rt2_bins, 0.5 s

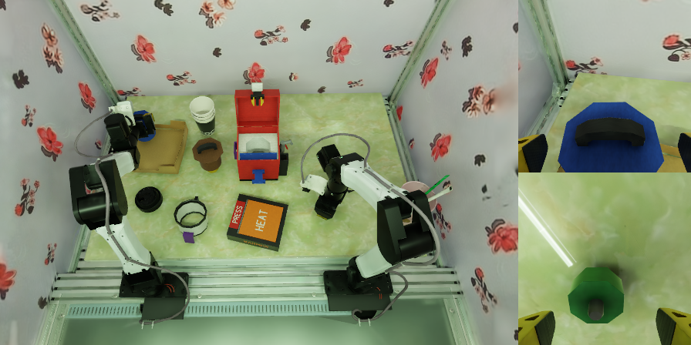R 238 -238 63, -1 0 -100, 87 -50 0, 66. L 533 420 156, 93 17 -34, 18 -98 0, 88. Camera -158 -15 985, 49 0 -87, -1 -100 -1

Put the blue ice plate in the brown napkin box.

0 129 129 136 128 128 128 73 110 90 152 139 135 84 13
